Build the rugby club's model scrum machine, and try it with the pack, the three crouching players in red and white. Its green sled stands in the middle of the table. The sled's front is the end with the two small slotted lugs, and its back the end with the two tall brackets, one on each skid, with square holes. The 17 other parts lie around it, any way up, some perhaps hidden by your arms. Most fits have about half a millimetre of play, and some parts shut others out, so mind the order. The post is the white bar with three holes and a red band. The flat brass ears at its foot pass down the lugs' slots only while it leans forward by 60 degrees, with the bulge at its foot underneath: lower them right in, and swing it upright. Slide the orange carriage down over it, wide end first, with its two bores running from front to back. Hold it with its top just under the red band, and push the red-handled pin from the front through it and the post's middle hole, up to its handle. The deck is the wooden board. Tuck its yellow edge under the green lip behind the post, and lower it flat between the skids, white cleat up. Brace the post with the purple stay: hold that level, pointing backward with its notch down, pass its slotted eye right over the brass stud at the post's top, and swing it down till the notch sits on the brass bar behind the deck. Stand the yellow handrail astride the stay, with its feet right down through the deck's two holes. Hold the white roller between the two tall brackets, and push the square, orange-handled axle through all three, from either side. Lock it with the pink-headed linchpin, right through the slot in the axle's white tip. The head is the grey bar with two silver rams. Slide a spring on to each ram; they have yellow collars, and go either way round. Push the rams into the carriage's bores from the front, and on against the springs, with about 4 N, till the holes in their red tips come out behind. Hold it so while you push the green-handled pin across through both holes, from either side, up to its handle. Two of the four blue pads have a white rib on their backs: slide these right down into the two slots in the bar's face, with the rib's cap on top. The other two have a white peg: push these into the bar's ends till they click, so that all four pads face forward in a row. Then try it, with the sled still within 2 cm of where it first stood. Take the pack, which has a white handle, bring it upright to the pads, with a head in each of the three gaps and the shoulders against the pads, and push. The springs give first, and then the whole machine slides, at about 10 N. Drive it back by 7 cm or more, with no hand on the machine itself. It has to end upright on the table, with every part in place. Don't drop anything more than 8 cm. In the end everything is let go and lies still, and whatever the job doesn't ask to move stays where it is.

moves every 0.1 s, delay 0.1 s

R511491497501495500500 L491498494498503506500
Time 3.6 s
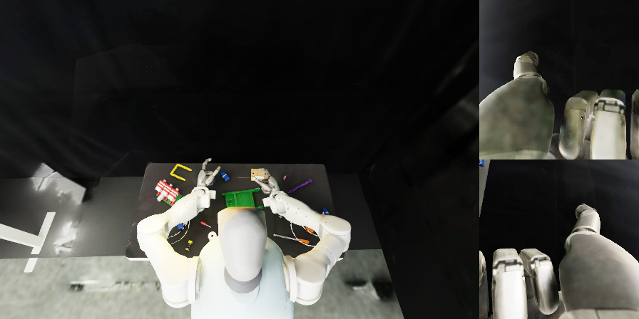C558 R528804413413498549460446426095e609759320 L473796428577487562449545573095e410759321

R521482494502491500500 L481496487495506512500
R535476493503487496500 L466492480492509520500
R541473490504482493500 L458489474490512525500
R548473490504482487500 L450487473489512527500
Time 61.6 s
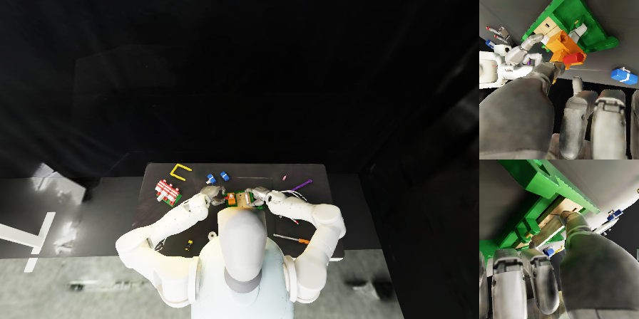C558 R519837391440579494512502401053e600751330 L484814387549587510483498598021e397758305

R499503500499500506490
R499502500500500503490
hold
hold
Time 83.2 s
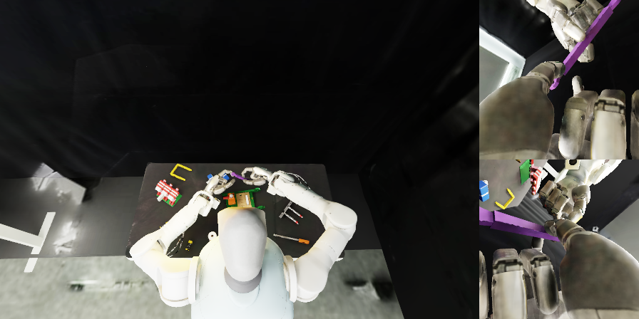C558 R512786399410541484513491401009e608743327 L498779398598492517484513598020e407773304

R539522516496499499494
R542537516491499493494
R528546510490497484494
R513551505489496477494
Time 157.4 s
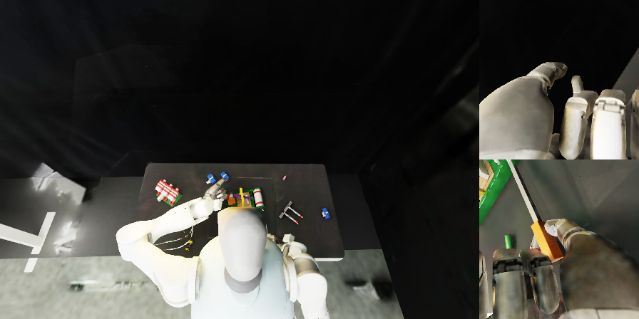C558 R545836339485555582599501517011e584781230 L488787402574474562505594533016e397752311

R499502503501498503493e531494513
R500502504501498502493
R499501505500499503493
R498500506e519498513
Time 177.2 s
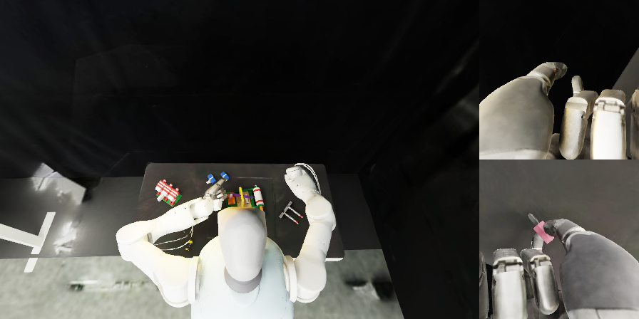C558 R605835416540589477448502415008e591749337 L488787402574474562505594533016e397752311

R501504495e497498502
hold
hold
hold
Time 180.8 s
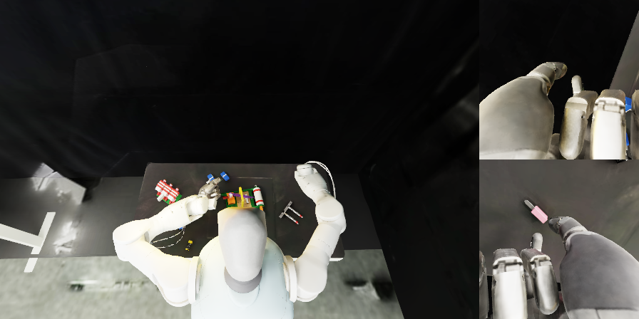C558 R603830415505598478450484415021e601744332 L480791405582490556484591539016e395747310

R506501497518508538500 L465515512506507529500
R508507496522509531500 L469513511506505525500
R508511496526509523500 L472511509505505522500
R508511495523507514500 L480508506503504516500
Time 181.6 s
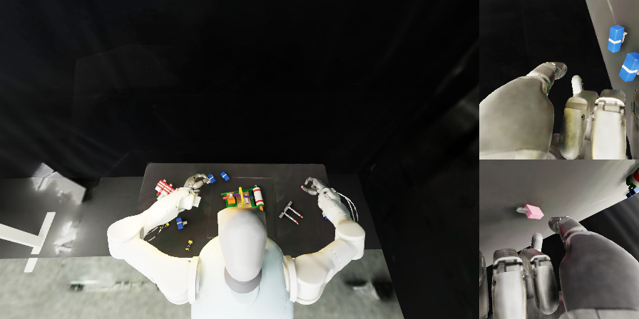C558 R607834413447578534446499416021e618753312 L461800411583530547446565554016e393739311

hold
hold
hold
R499509501500502500500
R497519502500503500500
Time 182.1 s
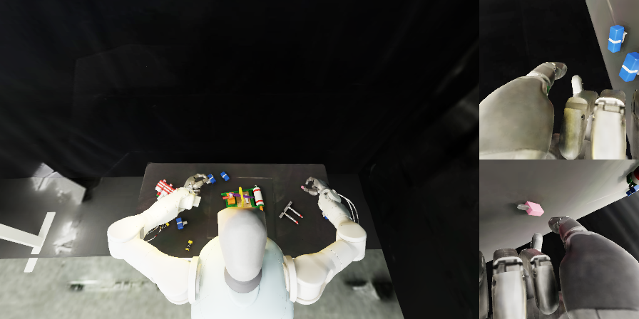C558 R607834413447576537445502417021e618753311 L461800411583530547446565554016e393739311

R495519501
R496514502
R497510502
R496508501
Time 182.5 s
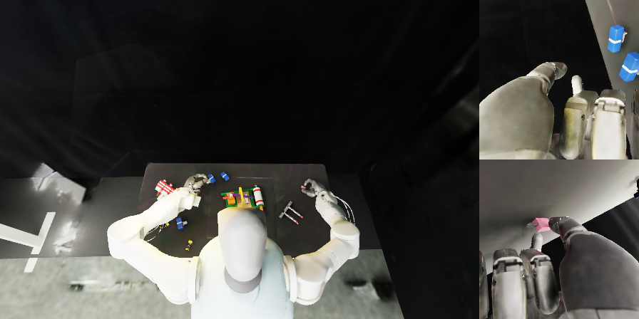C558 R606841414448576538443502418021e615757314 L461800411583530547446565554016e393739311

R498504501
hold
hold
hold
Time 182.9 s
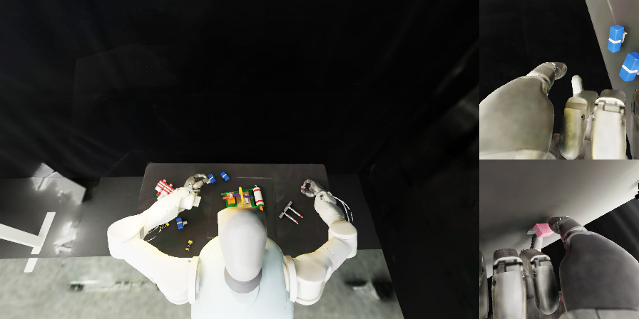C558 R605842414448576538443502418021e613759314 L461800411583531547446565554016e393739311

R500501500500500500493
R500501500500500500493
R500502499
R500502500
R500502500
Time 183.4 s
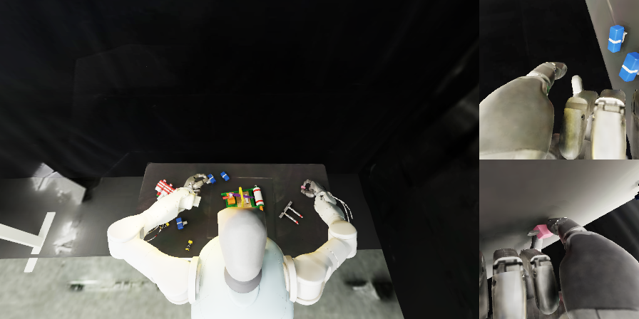C558 R605843414448576538443502418016e613759314 L461800411583531547446565554016e393739311

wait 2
R500500500
hold
R500499499
hold
R501500500
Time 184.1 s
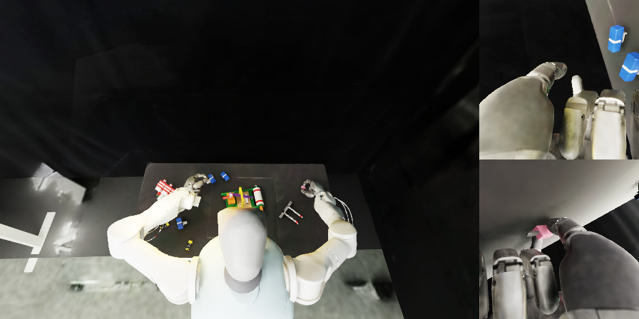C558 R605843414448576538443502418016e613759314 L461800411583531547446565554016e393739311

R501501501
hold
R500501500
R500500500
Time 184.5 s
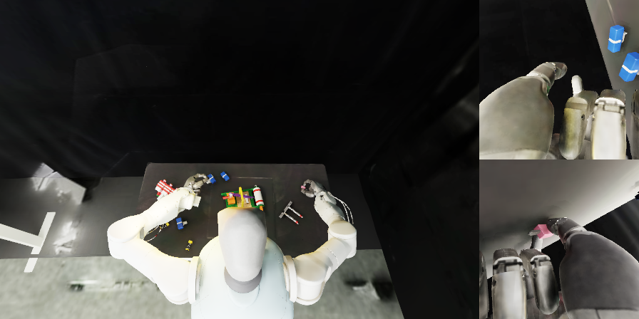C558 R606843414448576538443502418016e613759315 L461800411583531547446565554016e393739311

hold
hold
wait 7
R500500500500500500485 L508500498501508498511
R500500500500500500485 L516501497502515497511
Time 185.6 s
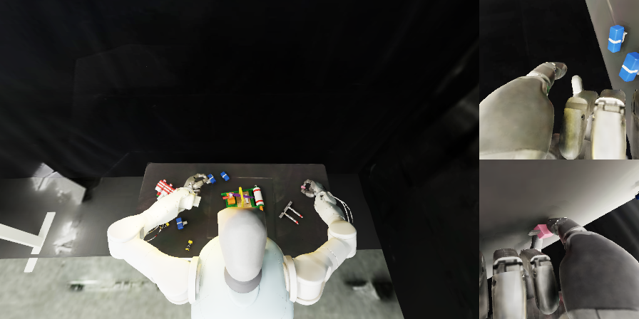C558 R605843414448576538443502418012e613759315 L462800411584530544448565555019e394739311

L525501496502522498506
L533500495502528499500
L534497496500529501500
L532497496497529503500
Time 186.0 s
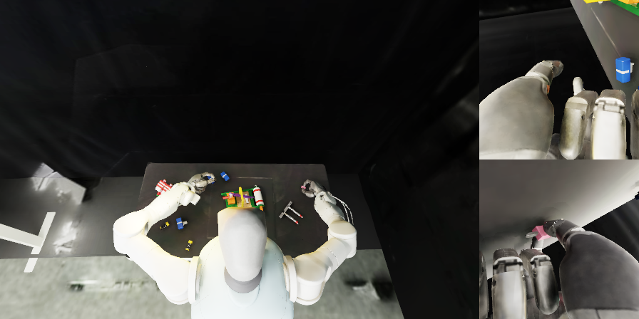C558 R605843414448576538443502418007e613759315 L473800408595527513472565571027e398739317

L522495498496523503500
L513494499495518504500
L500494501497511503500
L492494503499505501500
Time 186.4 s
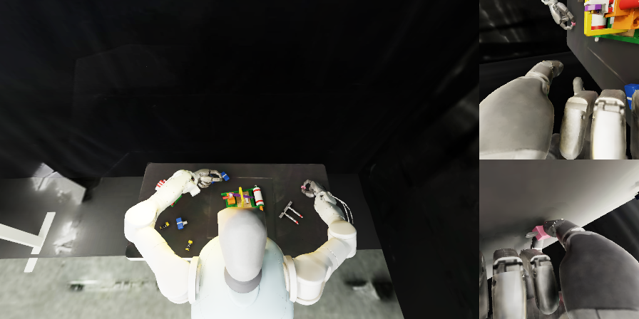C558 R605843414448576538443502418007e613759315 L480798407593532480492568573027e405737325

L493497502
hold
hold
hold
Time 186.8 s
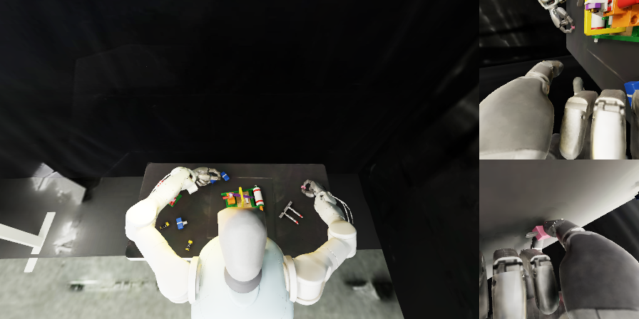C558 R605843414448576538443502418007e613759315 L478797408592533478493569572027e406737326

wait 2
R499488500
R499476500
R483471503501495498497
R463471504501491497497
R446475505503487496497
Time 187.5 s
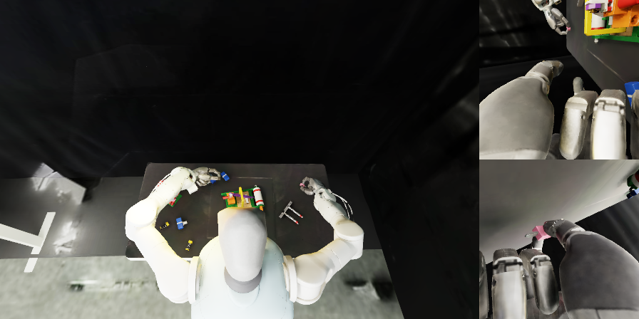C558 R599833415447577536447503415007e617753313 L478797408592532478493569572027e406737326

R439480505504485495497
R433483504505485495497
R435484503506485495497
R435485502508484496497
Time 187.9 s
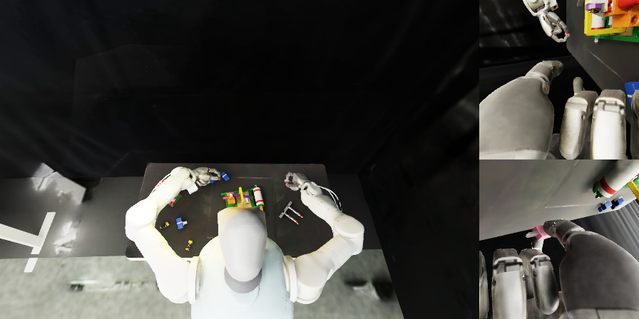C558 R573825417446579529468513406007e616749317 L478797408592532478493569572027e406737326

R434485501509485496497
R435485498510485496497
R436484497511485496497
R435483495512486497497
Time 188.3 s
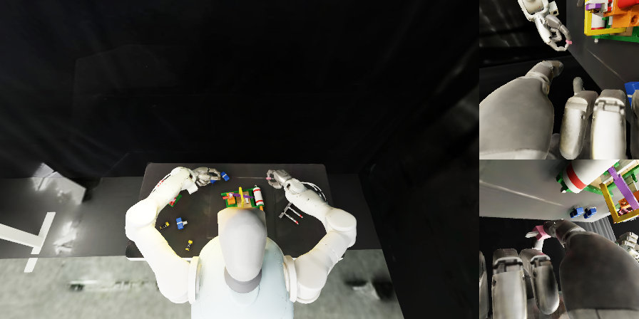C558 R545819417445579528492528404007e609749324 L478797408592532478493569572027e406737326

R435482494513486498497
R437482491514486498497
R438480489515487499497
R439480486516487500497
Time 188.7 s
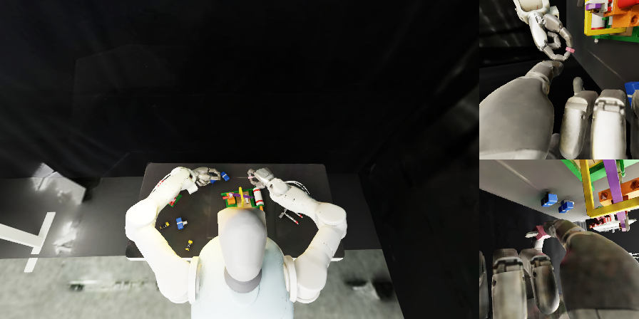C558 R518811414442575532513547413007e601749331 L478797408592532478493569572027e406737326

R440480484516487500497e475496516
R448482483514490501497e477495514
R457483484513491502497
R471490488509494501497
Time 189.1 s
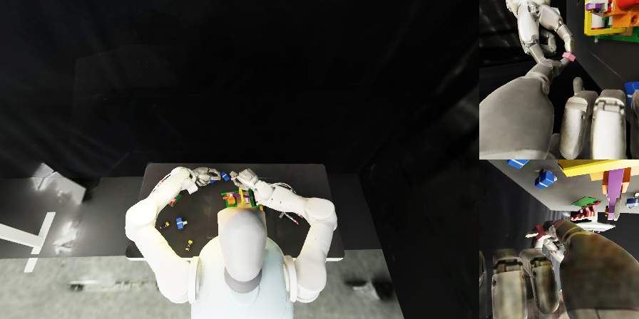C558 R494803408435566538526566429007e592748336 L478797408592532478493569572027e406737326

R481493492506496501497
R491497496503498501497
R498500499
hold
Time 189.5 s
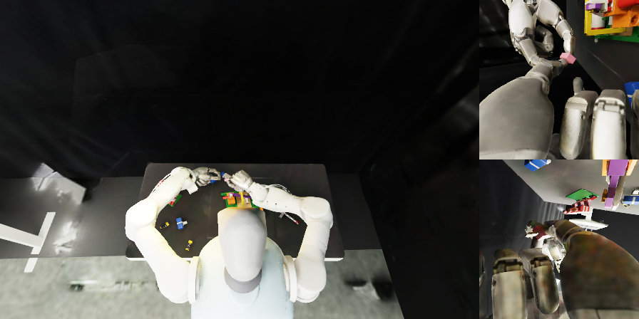C558 R487801406432562539528571436007e589748338 L478797408592532478493569572027e406737326

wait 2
L506501498500497499500
L512503497500494498500
L516505496500496498500
L518506496
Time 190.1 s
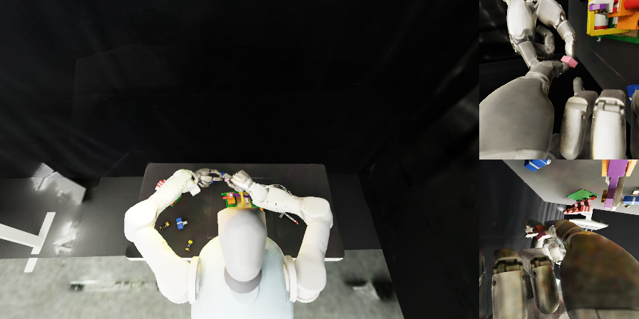C558 R487801406432562539528571436007e589748338 L482798407593531482491569572027e406737325

L515504497
L511503498
L505502500
hold
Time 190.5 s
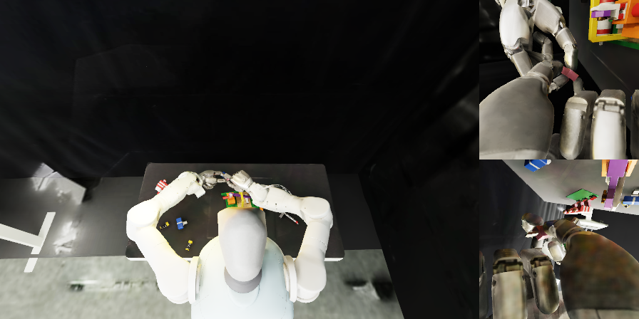C558 R487801406432562539528571436007e589748338 L487799406594530482491568572027e407738326

hold
hold
L500500500500499500472
L500500500500499500472
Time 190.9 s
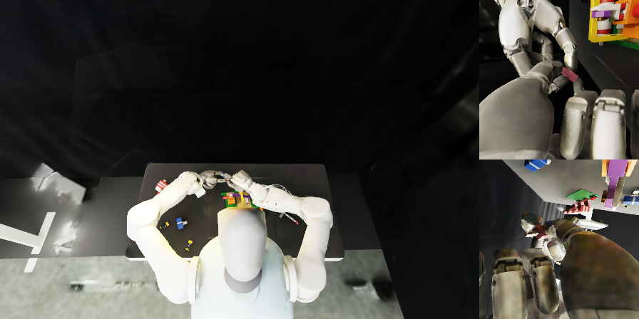C558 R487801405432562539528571436007e589748338 L488799406594530483491568572020e407738326

L500500500500500500490
L500500500500500500490
L500500499500500500490
hold
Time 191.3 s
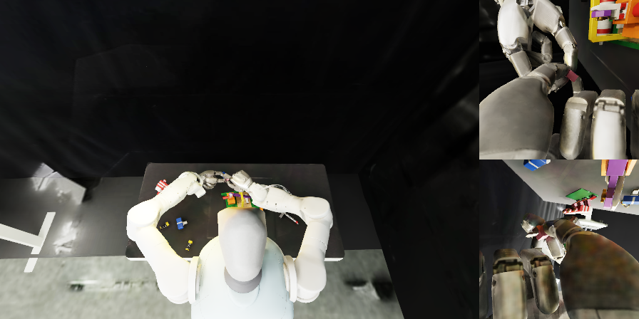C558 R487801405432562539528571436007e588748338 L488800406594530483491569572014e407738326

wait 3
R500500501500500500515
R500500501500500500515
R501500501500500500510
hold
hold
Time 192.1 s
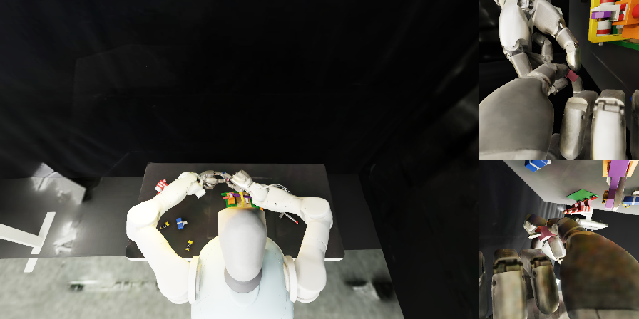C558 R487801406432562539528571436016e589748338 L488800406594530483491569572014e407738326

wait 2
R505494497
R510488494
R513487494
R512488494
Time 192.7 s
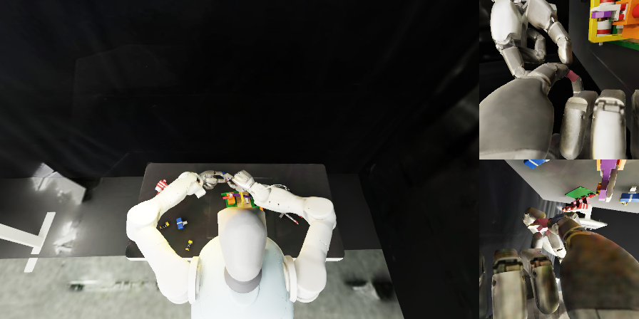C558 R490798404432562539529571436016e592746337 L488800406594530483491569572014e407738326

R507494498
R502499500
hold
hold
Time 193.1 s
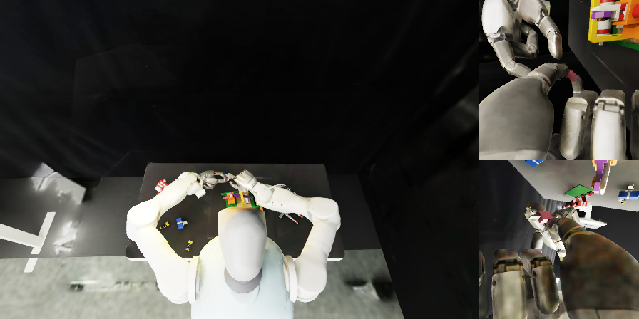C558 R492796403432562539528571436016e596744335 L488800406594530483491569572014e407738326

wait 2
R518500508500504498500
R535501515499507496500
R552501522499510495500 L507501502507507505490
R562501526499512495500 L514503503514514511490
R568501528499513495500 L521504503520520515490
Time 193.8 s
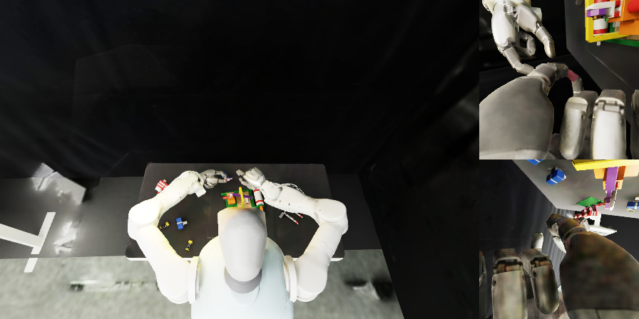C558 R509796409441567546525569432016e602742332 L489800406590537479493562578014e409738328

R566501527499513495500 L524505504524524518490
R566501527499513494500 L526505504525525519490
R566501527499513494500 L525505504525525519490
R557500523499511495500 L525506504525525519490
